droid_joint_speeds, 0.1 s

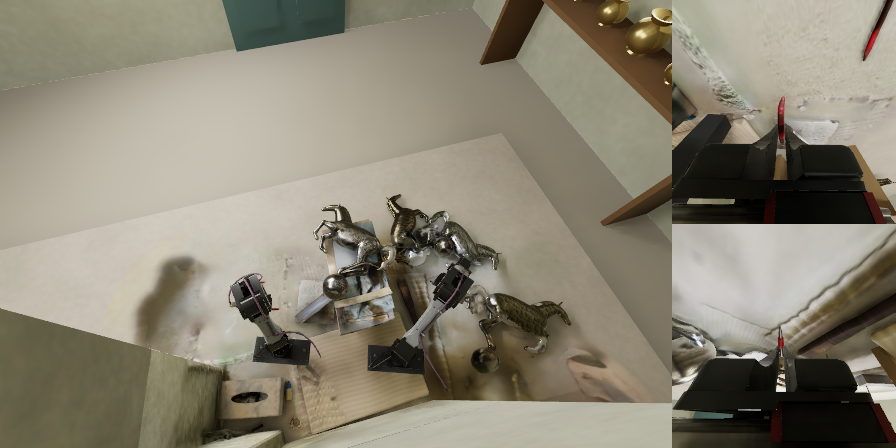R joints -37 151 96 -35 -2 90, 377 -457 84, 1 4 -100, -80 60 1, 7. L joints 33 108 31 -9 -8 -59, 183 341 146, -2 15 -99, 100 4 -2, 10. Camera -163 3 1672, 47 3 -88, 7 -100 0

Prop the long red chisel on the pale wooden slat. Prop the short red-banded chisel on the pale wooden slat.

[0.00, -0.22, -0.17, -0.02, -0.01, -0.44, 1.00, -0.44, -0.68, -0.18, -0.60, 0.01, -0.23, 1.00]
